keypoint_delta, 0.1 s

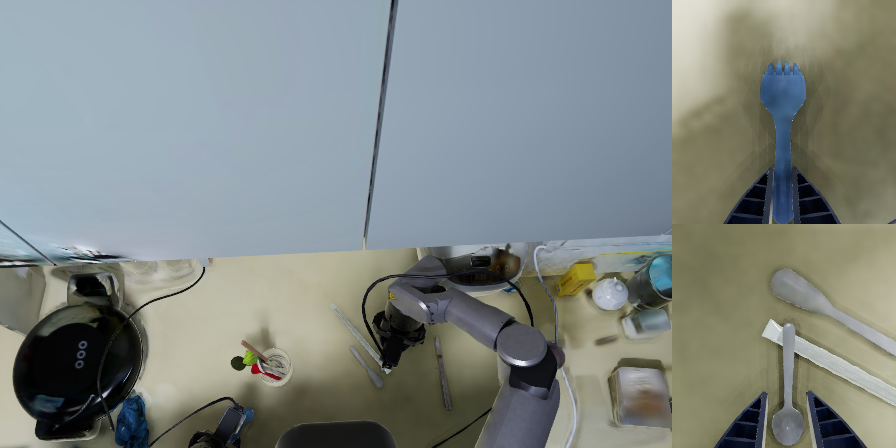R 142 1261 304, -10 96 -25, -93 0 36, 24. L -234 1276 93, 18 91 37, 90 0 -45, 11. Camera 1315, 0 89 46, 100 0 0

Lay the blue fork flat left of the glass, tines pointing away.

R500500500496500502504500498 L496500507487499508506500496
